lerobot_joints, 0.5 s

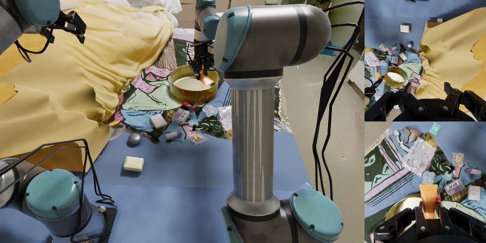R joints 102 -59 76 -107 -90 -28, 649 -33 151, 0 0 -100, -64 77 0, 37. L joints 73 -126 111 -102 -82 -16, 372 368 423, 48 -1 -88, -2 100 -2, 88. Camera -288 -29 735, 73 6 -68, 9 -100 0
{"right_j1.pos": 102.0, "right_j2.pos": -59.3, "right_j3.pos": 76.0, "right_j4.pos": -106.6, "right_j5.pos": -90.0, "right_j6.pos": -28.0, "right_grip.pos": 42, "left_j1.pos": 73.0, "left_j2.pos": -126.4, "left_j3.pos": 111.0, "left_j4.pos": -102.5, "left_j5.pos": -82.5, "left_j6.pos": -16.4, "left_grip.pos": 100}

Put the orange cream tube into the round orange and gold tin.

{"right_j1.pos": 101.6, "right_j2.pos": -56.3, "right_j3.pos": 72.6, "right_j4.pos": -106.3, "right_j5.pos": -90.0, "right_j6.pos": -28.4, "right_grip.pos": 0, "left_j1.pos": 73.0, "left_j2.pos": -126.4, "left_j3.pos": 111.0, "left_j4.pos": -102.5, "left_j5.pos": -82.5, "left_j6.pos": -16.4, "left_grip.pos": 100}
